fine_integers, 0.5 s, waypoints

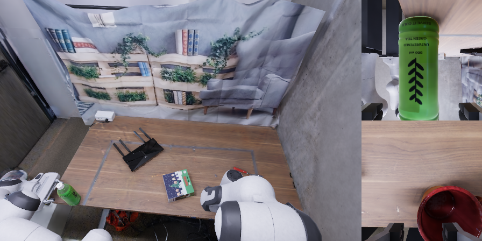R 361 -278 113, 0 0 -100, -1 -100 0, 41. L 337 629 111, -1 -100 0, 100 -1 0, 78. Camera -40 -69 1144, 68 4 -73, 8 -100 1
36086,-27787,11301,-31370,81,36,4098,33722,62930,11132,12169,12052,-12189,7800

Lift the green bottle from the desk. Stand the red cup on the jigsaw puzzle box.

36084,-27828,6216,-31469,65,9,4024,33351,56786,11160,12237,12133,-12138,7668
